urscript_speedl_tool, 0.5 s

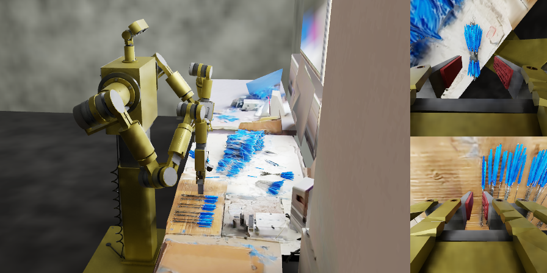R -17 823 1592, 0 100 0, -12 0 -99, 17. L -29 733 1955, -14 99 -9, -84 -16 -51, 57. Camera 851, 0 34 94, 100 0 0

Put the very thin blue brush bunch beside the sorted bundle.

speedl(in_tool([0.000, 0.006, 0.004, 0.00, 0.00, 0.00]), a=5) # right
rq_move(195) # right
speedl(in_tool([0.000, 0.000, 0.000, 0.00, 0.00, 0.00]), a=5) # left
rq_move(79) # left
